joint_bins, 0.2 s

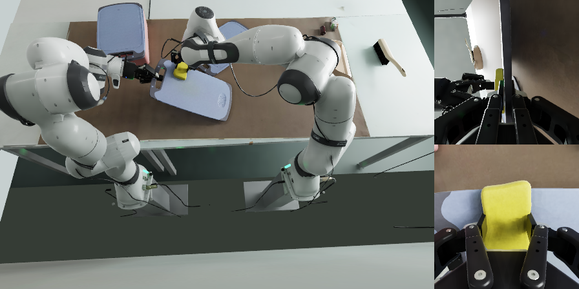R joints 46 23 0 -100 17 140 47, 465 152 122, 6 36 -93, -18 -91 -37, 51. L joints 19 -8 -14 -147 -68 101 -127, 404 250 136, -1 -91 -41, 6 41 -91, 10. Camera -289 23 1041, 36 -2 -93, -4 -100 1

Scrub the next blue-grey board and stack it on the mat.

116 103 128 74 150 152 93 33 128 128 128 128 128 128 128 0
